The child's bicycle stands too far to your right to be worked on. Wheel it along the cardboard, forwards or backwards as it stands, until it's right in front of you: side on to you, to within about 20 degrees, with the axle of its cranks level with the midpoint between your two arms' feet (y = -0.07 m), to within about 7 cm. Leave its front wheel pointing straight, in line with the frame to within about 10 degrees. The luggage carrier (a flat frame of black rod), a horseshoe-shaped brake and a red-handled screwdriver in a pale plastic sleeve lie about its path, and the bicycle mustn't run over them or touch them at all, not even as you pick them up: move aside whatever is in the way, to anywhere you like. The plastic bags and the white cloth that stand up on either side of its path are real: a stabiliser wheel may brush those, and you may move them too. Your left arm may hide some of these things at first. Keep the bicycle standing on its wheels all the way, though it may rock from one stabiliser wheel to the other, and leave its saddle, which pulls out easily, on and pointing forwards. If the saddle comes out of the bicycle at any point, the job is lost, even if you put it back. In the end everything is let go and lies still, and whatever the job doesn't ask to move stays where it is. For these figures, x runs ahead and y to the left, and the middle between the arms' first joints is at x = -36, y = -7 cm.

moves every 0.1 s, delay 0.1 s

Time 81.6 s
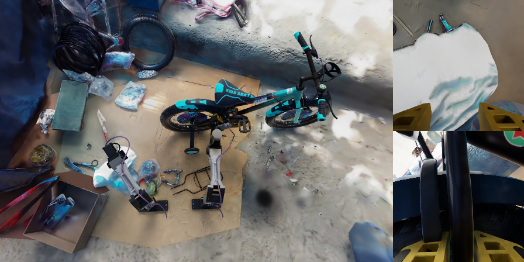C571 R559836392514509598567572483015 L406872329479593529583501556037

R440501492500493501490
R432501491500491501490
R424501491500489502490
R419500491500487502490
R431500492500487502490
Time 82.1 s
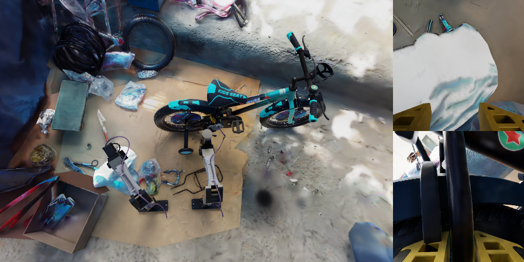C571 R547836391522509597567571478015 L406872329479593529583501556037

R432500493500486502490
R432500494500486502490
R443499495500487502490
R441499496500488502490
R436499495500488502490
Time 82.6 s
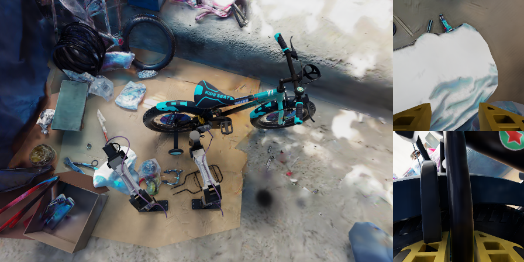C571 R531836389520508598568571480015 L406872329479593529583501556037

R441499496500488501490
R435499495499487501490
R429499493499487502490
R437499493499487501490
R433500491499486501490
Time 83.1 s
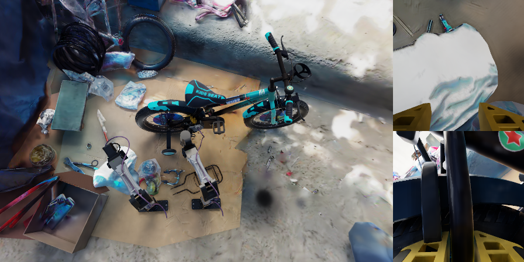C571 R518836389522508597568571480015 L406872329479593529583501556037

R430500490499486501490
R440500490499486501490
R437499490498486501490
R432500489498486501490
R426500489498486501490
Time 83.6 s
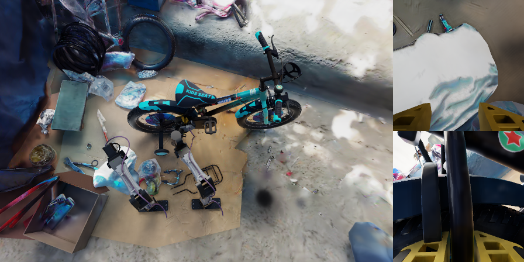C571 R506835389524507597568571479015 L406872329479593529583501556037

R422500486498484502490
R429501484498482502490
R437501482498481503490
R439501482498481503490
R443501484497483502490
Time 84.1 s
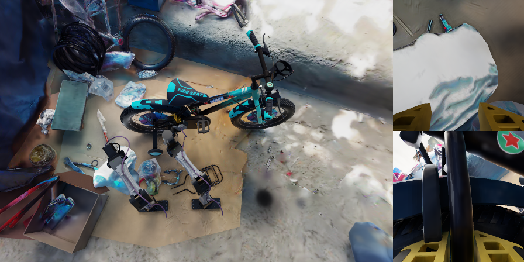C571 R495835389524505597568571479015 L406872329479593529583501556037

R448501487497484502490
R453501489497484501490
R457501489497484501490
R460501489497485501490
R461501489497486501490
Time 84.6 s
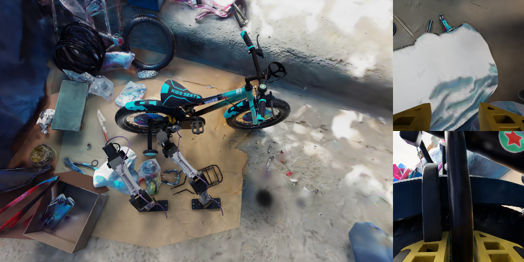C571 R488835388521505598568571481015 L406872329479593529583501556037

R461501489496486501490
R460501488496486501490
R458501487497485501490
R459501486497485501490
R460501485497485501490
